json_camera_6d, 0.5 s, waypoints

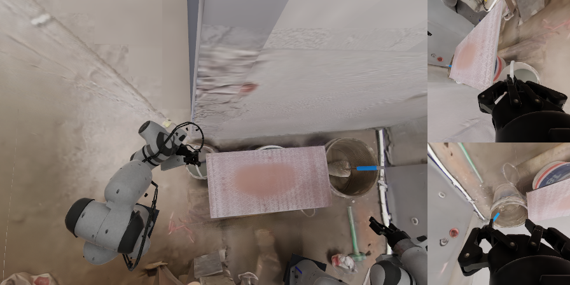R 708 338 1187, 2 -31 95, -94 -33 -9, 88. L -78 104 1349, 60 49 63, -79 27 55, 8. Camera 1624, 13 -16 -98
{"right": {"position": [0.708, 0.338, 1.187], "rotation": [-0.339, 0.893, 0.297, -0.941, -0.328, -0.085], "gripper": 0.088}, "left": {"position": [-0.078, 0.104, 1.349], "rotation": [-0.102, 0.829, -0.550, -0.794, 0.265, 0.546], "gripper": 0.008}}

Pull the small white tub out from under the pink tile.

{"right": {"position": [0.708, 0.338, 1.187], "rotation": [-0.338, 0.893, 0.297, -0.941, -0.328, -0.085], "gripper": 0.088}, "left": {"position": [-0.085, 0.108, 1.352], "rotation": [-0.102, 0.811, -0.576, -0.815, 0.264, 0.516], "gripper": 0.000}}
